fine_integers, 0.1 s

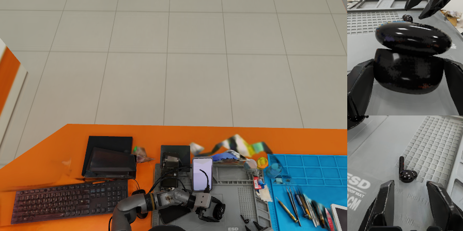R 127 -289 21, 76 39 -51, 44 -90 -2, 31. L 175 -167 29, -24 -92 -31, -97 23 9, 61. Camera 30 -11 1066, 47 2 -88, 3 -100 -1
12741,-28925,2136,-24792,-5679,-13966,3119,17506,-16727,2911,12727,-15003,8189,6106

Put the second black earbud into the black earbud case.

13205,-28470,1817,-24750,-5883,-13922,3068,17525,-16738,2918,12735,-14995,8203,5026
